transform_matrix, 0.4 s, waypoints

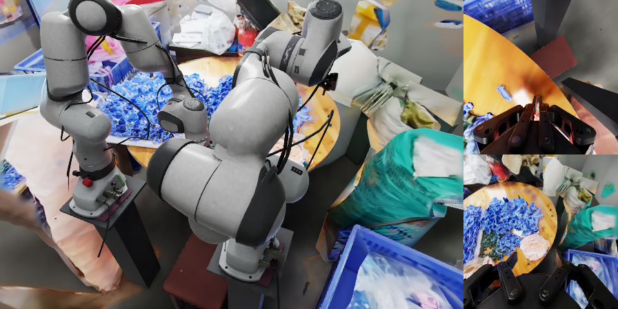R 354 -358 408, 50 3 -87, 1 -100 -2, 88. L 195 -14 15, -1 0 -100, -85 52 1, 8. Camera -492 -427 920, 66 26 -71, 37 -93 0
right matrix: 0.865 0.013 0.501 0.354 0.000 -1.000 0.026 -0.358 0.501 -0.023 -0.865 0.408; gripper: 0.088
left matrix: -0.520 -0.854 -0.010 0.195 -0.854 0.520 -0.004 -0.014 0.008 0.006 -1.000 0.015; gripper: 0.008

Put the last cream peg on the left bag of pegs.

left matrix: -0.504 -0.864 -0.006 0.196 -0.864 0.504 0.000 -0.009 0.004 0.005 -1.000 0.062; gripper: 0.000
